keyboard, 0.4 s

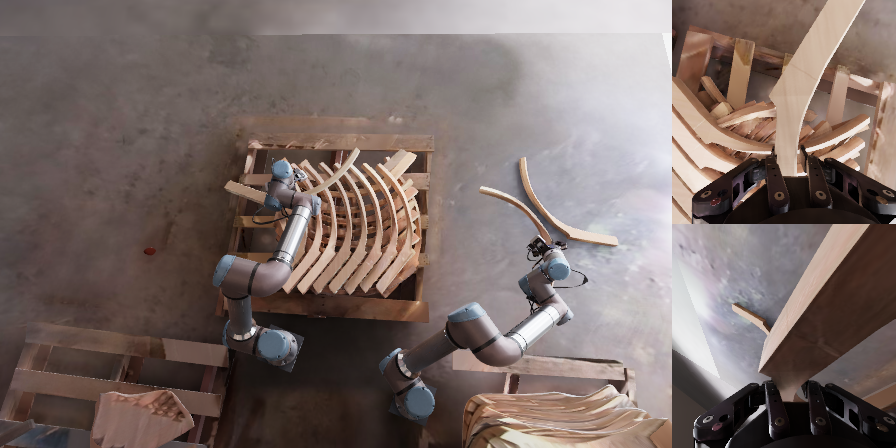R 859 1978 541, 24 79 56, -91 38 -16, 38. L -259 2006 773, 0 100 -1, -16 1 99, 37. Camera 2353, -2 95 31, 100 3 0

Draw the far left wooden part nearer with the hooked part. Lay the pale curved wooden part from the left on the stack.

R> d105 f22 s24 k3 e11 l8 x38 L> d103 f26 w13 e8 x37
